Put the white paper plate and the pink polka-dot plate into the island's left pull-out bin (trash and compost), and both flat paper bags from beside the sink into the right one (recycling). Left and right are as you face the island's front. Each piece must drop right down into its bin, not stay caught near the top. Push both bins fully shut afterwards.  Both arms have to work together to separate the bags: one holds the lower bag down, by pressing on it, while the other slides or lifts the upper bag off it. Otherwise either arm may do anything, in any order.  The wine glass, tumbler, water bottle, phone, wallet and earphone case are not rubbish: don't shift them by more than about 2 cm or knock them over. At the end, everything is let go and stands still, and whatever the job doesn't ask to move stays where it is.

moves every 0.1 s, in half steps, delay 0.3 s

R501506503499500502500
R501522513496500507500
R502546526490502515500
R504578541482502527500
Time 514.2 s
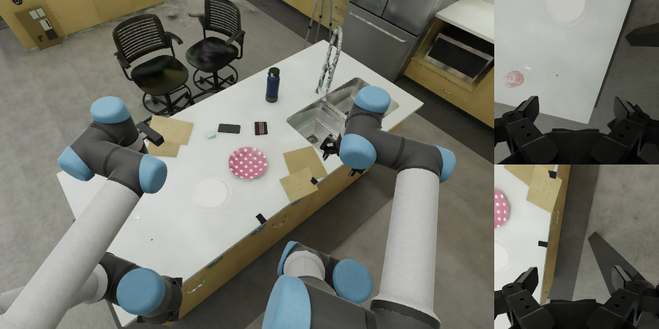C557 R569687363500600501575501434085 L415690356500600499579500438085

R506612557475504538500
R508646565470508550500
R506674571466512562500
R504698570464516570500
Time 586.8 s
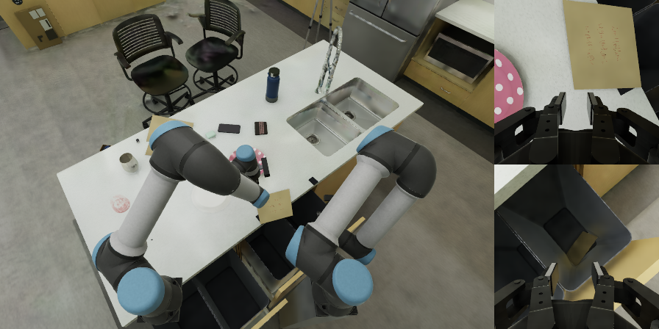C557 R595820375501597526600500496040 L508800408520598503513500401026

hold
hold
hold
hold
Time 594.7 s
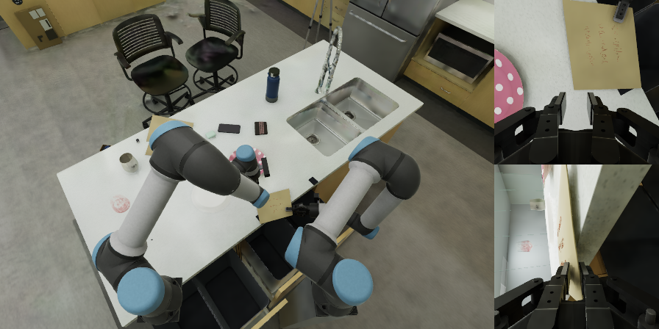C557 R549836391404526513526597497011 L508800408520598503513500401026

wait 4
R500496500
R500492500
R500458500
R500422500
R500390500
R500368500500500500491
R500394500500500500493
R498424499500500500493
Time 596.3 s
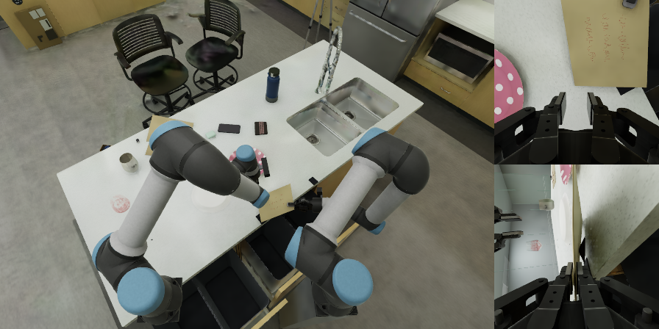C557 R549820391404526513526597497004 L508800408520598503513500401026

R499494502
hold
hold
hold
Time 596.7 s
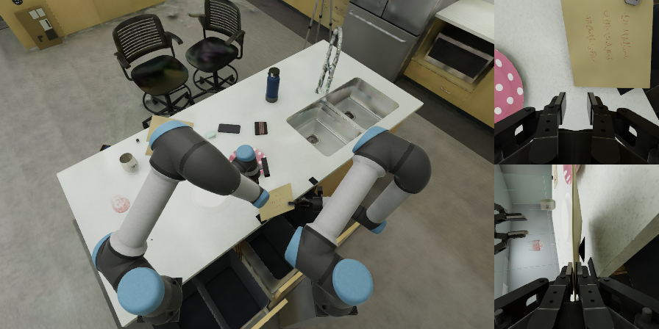C557 R549818391404526513526597497003 L508800408520598503513500401026

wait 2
R497490486498496496497
R487462451489486481497
R480428403480474458497
R478400356470468432497
R483388323465468415497
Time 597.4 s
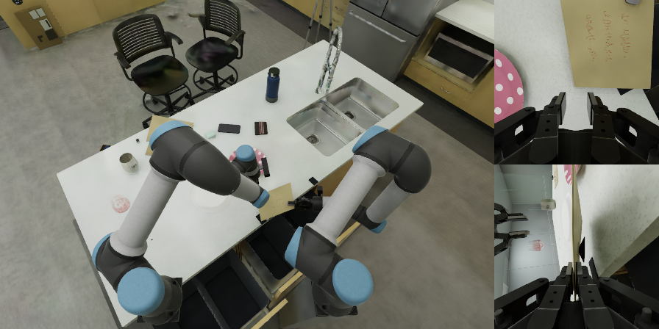C557 R549817391404526513526596497003 L508800408520598503513500401026

R493394318465476408497
R501416345473486417497
R507444392482494440497
R507466435489498462497
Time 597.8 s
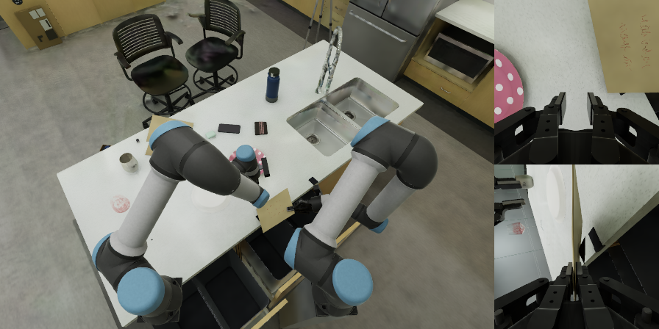C557 R546806376412548497548587491003 L508800408520598503513500401026

R506484466494500480497
R504492483498500489497
R503498492
R502500497
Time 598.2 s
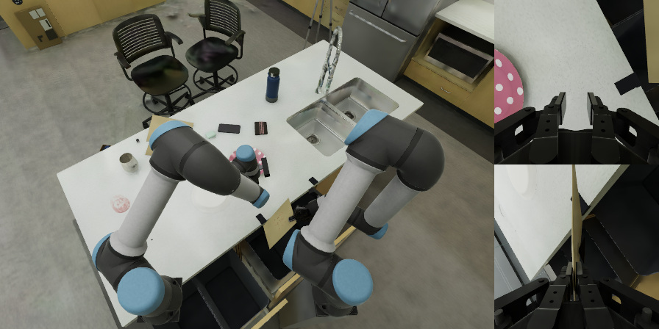C557 R546798361429569488570570487003 L508800408520598503513500401026

hold
hold
hold
R499512497498498496497
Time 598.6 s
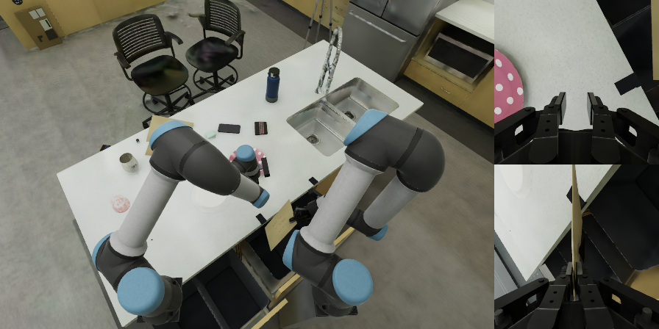C557 R547797360431572488573567486003 L508800408520598503513500401026

R495542489490492486497
R488586478482484469497
R486634467476478449497
R485672461475474429497
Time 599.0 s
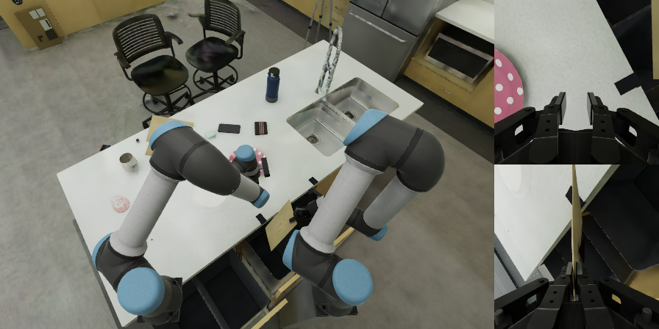C557 R547797360432572487573567486003 L508800408520598503513500401026

R486696460479476412497
R487702462489480404497
R488690468500484406497
R489662473509490417497
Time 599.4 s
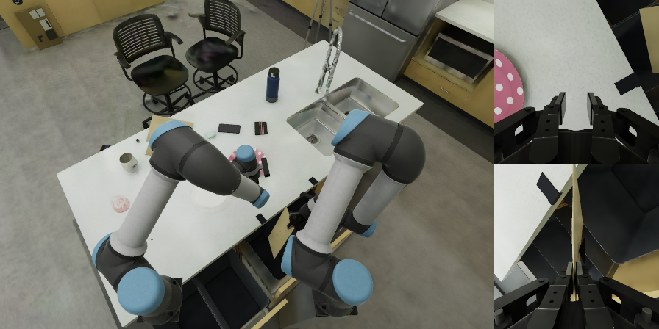C557 R545811356448582475585551488003 L508800408520598503513500401026

R492622480513492437497
R493580486510496459497
R495546489507498476497
R497526493503500488497
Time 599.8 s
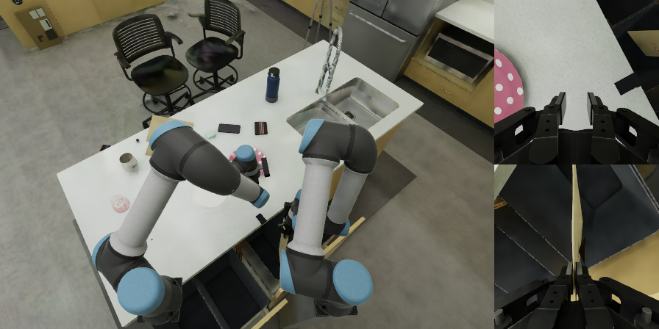C557 R544833352484594470599514494003 L508800408520598503513500401026

R498514496
R499508497
R499506497
R499504497
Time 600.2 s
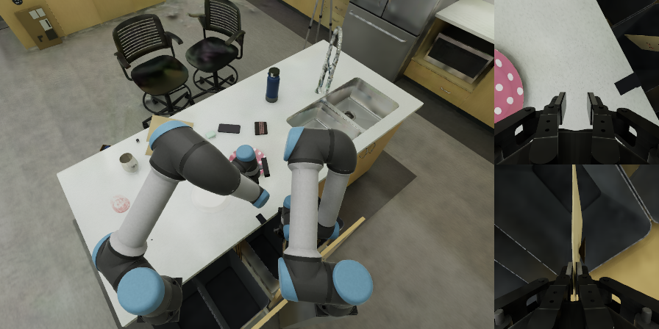C557 R543841351498597474600501495003 L508800408520598503513500401026

hold
hold
hold
hold
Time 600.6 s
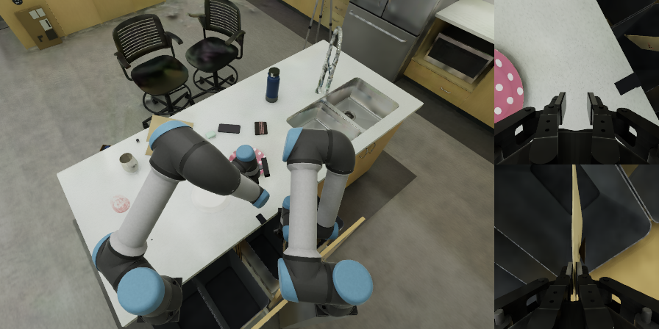C557 R543841351499597474600500495003 L508800408520598503513500401026

hold
R500498500500500500537
R500498500500500500537
R500498500500500500537
R500498500500500500537
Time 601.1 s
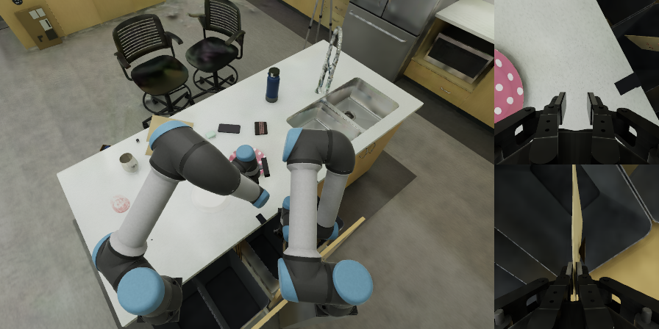C557 R543842351499597474600500495003 L508800408520598503513500401026

R500498500500500500524
R499500502500500500508
R499500502
hold
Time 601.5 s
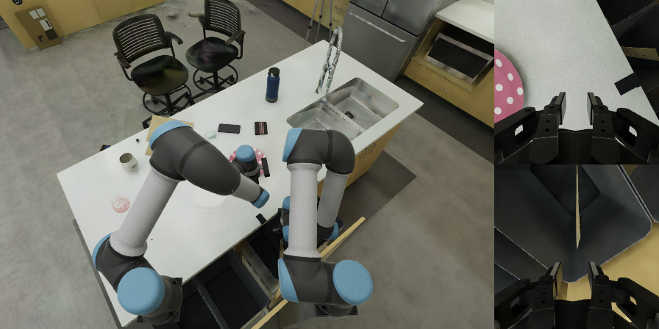C557 R543841351499597474600500495036 L508800408520598503513500401026

hold
hold
hold
hold
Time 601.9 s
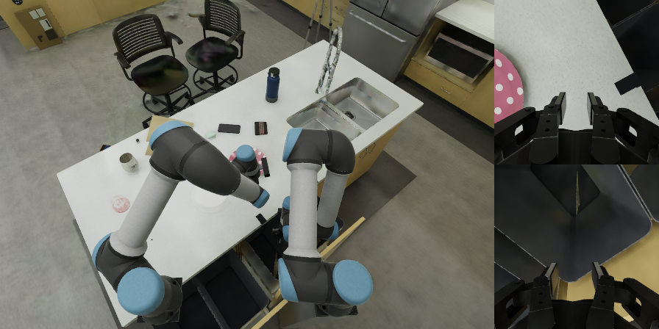C557 R543841351499596474600500495040 L508800408520598503513500401026

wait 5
L502504504502502501500
L500516514509506501500
L502536530518508502500
L500558548531512504500
L499578564543516504500
L494592575553518506500
L487598582561520509500
L478600584567520511500
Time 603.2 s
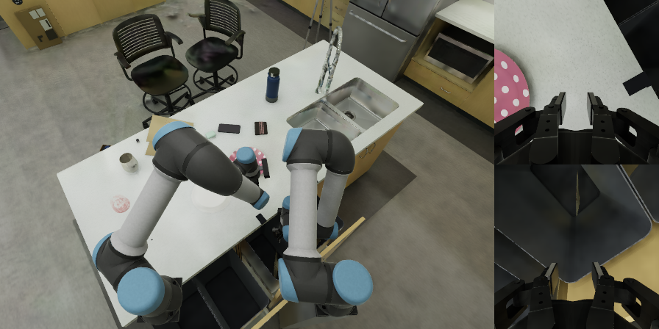C557 R543841351499597474600500495040 L508803411519598509510507401026

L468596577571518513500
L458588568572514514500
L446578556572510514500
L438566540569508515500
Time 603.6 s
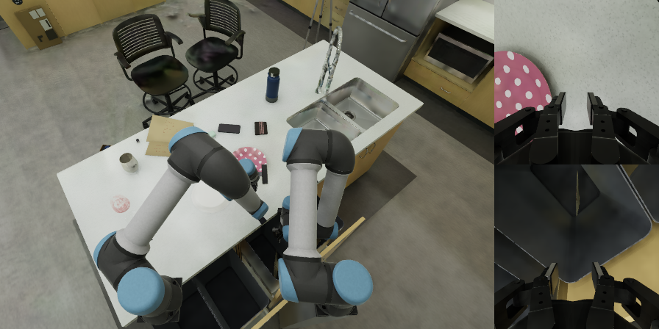C557 R543841351499597474600500495040 L507814421518594530502531405026

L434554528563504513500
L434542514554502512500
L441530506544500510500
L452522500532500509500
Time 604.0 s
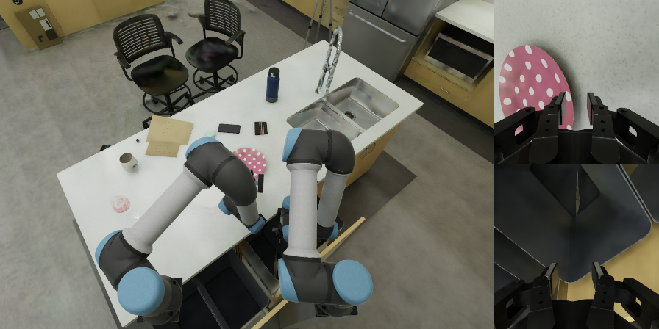C557 R543841351499597474600500495040 L501824429515582556494557418026

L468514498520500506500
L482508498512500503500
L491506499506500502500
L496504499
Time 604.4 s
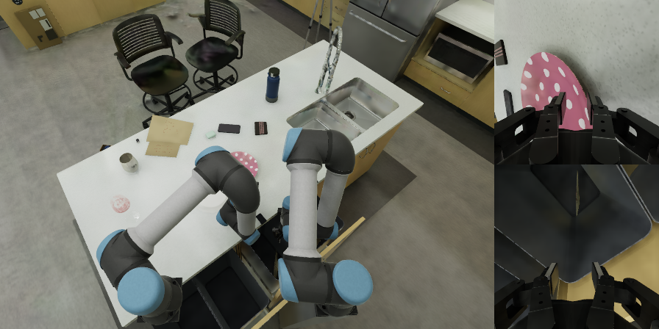C557 R543841351499597474600500495040 L494828430512570571491572431026

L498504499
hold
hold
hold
